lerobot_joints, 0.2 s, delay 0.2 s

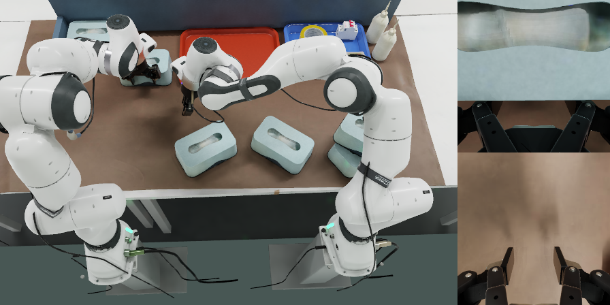R joints 6 43 50 -99 -31 138 -24, 439 156 41, -1 29 -96, 100 2 0, 50. L joints 7 10 -22 -127 7 144 -14, 562 319 35, 9 -1 -100, -1 -100 1, 80. Camera -292 11 1175, 43 -1 -90, -2 -100 0
{"right_j1.pos": 5.8, "right_j2.pos": 42.7, "right_j3.pos": 50.0, "right_j4.pos": -98.6, "right_j5.pos": -31.2, "right_j6.pos": 138.5, "right_j7.pos": -23.6, "right_grip.pos": 57, "left_j1.pos": 6.8, "left_j2.pos": 10.4, "left_j3.pos": -21.6, "left_j4.pos": -127.3, "left_j5.pos": 6.7, "left_j6.pos": 144.1, "left_j7.pos": -14.5, "left_grip.pos": 91}

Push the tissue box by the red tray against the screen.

{"right_j1.pos": 5.8, "right_j2.pos": 42.7, "right_j3.pos": 50.0, "right_j4.pos": -98.5, "right_j5.pos": -31.2, "right_j6.pos": 138.3, "right_j7.pos": -23.6, "right_grip.pos": 57, "left_j1.pos": 4.9, "left_j2.pos": 22.6, "left_j3.pos": -19.0, "left_j4.pos": -109.9, "left_j5.pos": 12.1, "left_j6.pos": 139.0, "left_j7.pos": -17.2, "left_grip.pos": 91}
